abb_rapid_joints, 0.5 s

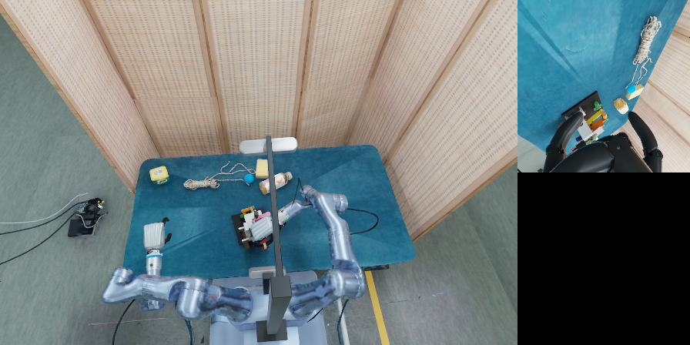R joints 91 -85 -18 -60 46 -67 233, 255 -1 133, -68 -18 -71, -24 97 -2, 9, tips -27 101 103, -49 109 129, -52 87 95, -55 85 65, -70 83 53. L joints -15 -72 11 -93 74 107 9, 332 409 206, 53 -50 -69, 82 7 57, 51, tips 25 94 124, 45 132 141, 38 76 82, 48 74 63, 62 70 51. Camera -181 36 1406, 54 -2 -84, -6 -100 -1
T_ROB_R: MoveAbsJ [90.8,-85.0,-18.0,-59.6,46.2,-67.2,233.2], vmax, fine, tool0;
T_ROB_R: g_MoveTo 8.8;
T_ROB_R: Set_thumb [-26.7,101.0,103.5];
T_ROB_R: Set_index [-49.2,109.1,129.1];
T_ROB_R: Set_middle [-52.4,86.8,94.9];
T_ROB_R: Set_ring [-55.1,84.6,64.8];
T_ROB_R: Set_little [-70.4,82.7,53.1];
T_ROB_L: MoveAbsJ [-14.7,-72.3,11.1,-93.1,73.6,106.6,9.3], vmax, fine, tool0;
T_ROB_L: g_MoveTo 51.2;
T_ROB_L: Set_thumb [24.6,94.3,124.2];
T_ROB_L: Set_index [44.9,132.1,140.5];
T_ROB_L: Set_middle [38.2,75.8,82.4];
T_ROB_L: Set_ring [48.3,74.5,63.2];
T_ROB_L: Set_little [62.4,70.3,51.2];

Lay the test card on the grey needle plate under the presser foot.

T_ROB_R: MoveAbsJ [91.0,-84.8,-17.9,-59.6,46.3,-67.1,233.3], vmax, fine, tool0;
T_ROB_R: g_MoveTo 29.2;
T_ROB_R: Set_thumb [-29.6,99.7,108.6];
T_ROB_R: Set_index [-50.7,116.2,132.4];
T_ROB_L: g_MoveTo 52.6;
T_ROB_L: Set_thumb [24.5,94.5,123.8];
T_ROB_L: Set_index [44.9,131.5,140.5];
T_ROB_L: Set_little [62.3,70.3,51.1];
